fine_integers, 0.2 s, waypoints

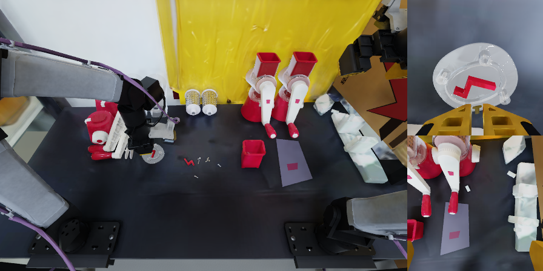R 276 -360 298, 43 -1 -90, -3 -100 0, 93. L 249 179 34, 1 0 -100, -99 -17 0, 5. Camera -88 1 526, 63 -1 -78, 0 -100 1
27567,-36002,29845,30562,-513,6918,9300,24935,17861,3362,-24030,20220,-101,509

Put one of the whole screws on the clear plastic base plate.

27561,-35993,29858,30563,-516,6925,9300,24870,17790,2390,-24017,20290,97,140
